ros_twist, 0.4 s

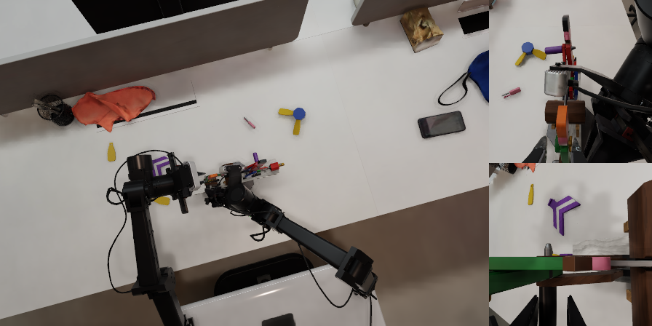R 407 99 163, 50 62 -61, -2 -69 -72, 23. L 437 110 266, 2 -84 -54, -100 0 -3, 19. Camera 277 27 1353, 16 -4 -99, -26 -97 0

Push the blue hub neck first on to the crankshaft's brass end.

right_twist: {linear: {x: -0.031, y: -0.042, z: 0.041}, angular: {x: 0.01, y: 0.00, z: 0.00}}
right_gripper: {position: 0.023}
left_twist: {linear: {x: 0.000, y: 0.000, z: 0.000}, angular: {x: 0.00, y: 0.00, z: 0.00}}
left_gripper: {position: 0.020}
